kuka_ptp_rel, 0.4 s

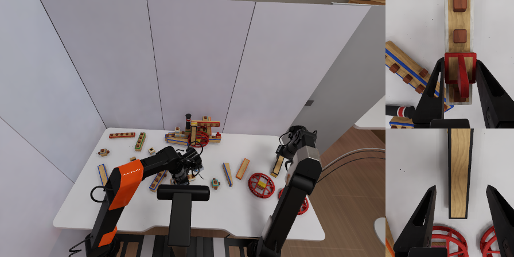R joints -25 125 -117 64 -1 9, 398 -516 87, 23 -16 -96, -56 -83 0, 53. L joints -56 119 -110 64 12 16, 256 19 103, 26 -10 -96, -91 -36 -21, 31. Camera -100 -13 808, 70 -1 -72, 3 -100 4

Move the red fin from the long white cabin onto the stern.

L: PTP_REL {A1 -3.91, A2 0.42, A3 -0.54, A4 7.46, A5 15.73, A6 -8.44}
L: GRIP(0.0)
